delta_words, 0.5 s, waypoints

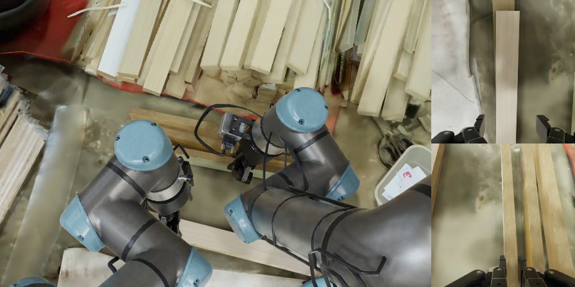R 41 1215 489, -33 94 8, 24 0 97, 17. L -63 1138 354, 13 99 -3, 25 -1 97, 68. Camera 1263, 0 92 40, 100 0 0

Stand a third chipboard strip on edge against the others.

R down 5 tipaway 0 open 15 L left 1 down 1 near 2 tipnear 1 close 1
